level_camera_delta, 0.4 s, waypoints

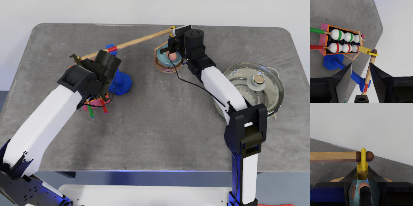R 83 648 624, -35 37 86, 92 0 38, 18. L -208 590 399, -39 68 62, -47 -73 50, 36. Camera 852, 2 89 45, 100 -2 0

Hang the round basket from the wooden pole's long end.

R502516498495500498482 L500500500500500500501
